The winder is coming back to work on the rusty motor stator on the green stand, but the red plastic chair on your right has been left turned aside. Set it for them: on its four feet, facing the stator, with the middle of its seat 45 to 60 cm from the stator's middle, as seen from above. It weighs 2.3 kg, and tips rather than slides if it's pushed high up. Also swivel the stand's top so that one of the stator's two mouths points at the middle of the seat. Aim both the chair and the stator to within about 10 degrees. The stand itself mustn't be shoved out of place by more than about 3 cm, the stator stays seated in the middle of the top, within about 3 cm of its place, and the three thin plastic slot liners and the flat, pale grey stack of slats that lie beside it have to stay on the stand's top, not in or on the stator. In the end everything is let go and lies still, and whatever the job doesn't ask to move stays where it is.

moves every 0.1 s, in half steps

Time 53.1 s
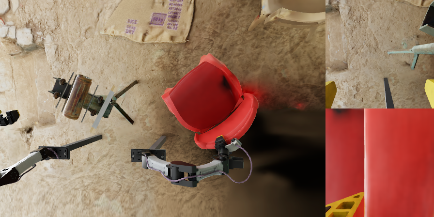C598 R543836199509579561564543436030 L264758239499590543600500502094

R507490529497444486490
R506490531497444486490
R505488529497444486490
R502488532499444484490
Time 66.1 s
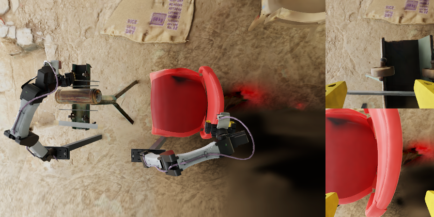C598 R531800225494588548600509497094 L329780288501588548600501497071

L451362444528500489500
L441366432530500488500
L457394453528500489500
L481418483526502489500
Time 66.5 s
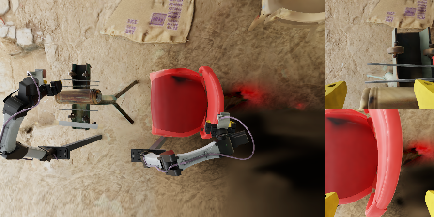C598 R531800225494588548600509497094 L320764277503584554600497499071

L501446508521502492500
L506470513515504495500
L505474513513502495500
L505474513513502495500
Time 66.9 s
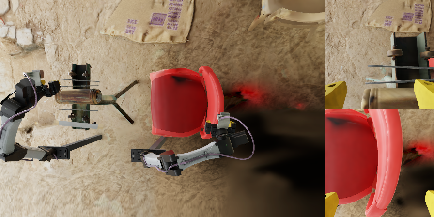C598 R531800225494588548600509497094 L320762277504582556600496499071

L504472509513502495500
L501476506509502496500
L500480500508502497500
L498480498506500497500
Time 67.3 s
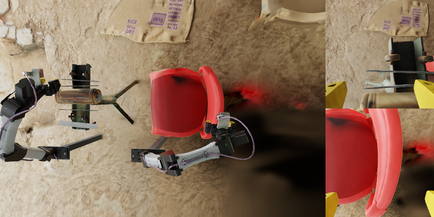C598 R531800225494588548600509497094 L321761279505581559600496498071

L497484496
L498492498
L500498500
hold
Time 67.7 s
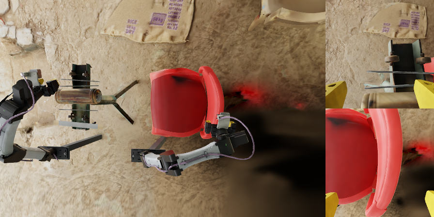C598 R531800225494588548600509497094 L320759278506579561600495498071

hold
hold
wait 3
L502504500
L502506500
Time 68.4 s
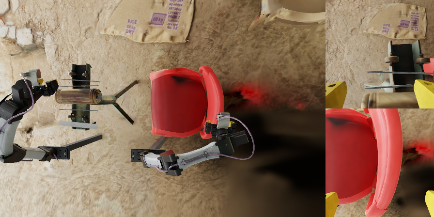C598 R531800225494588548600509497094 L320758278506579561600494498071

L502508500
L502506500
L502506500
L502506500
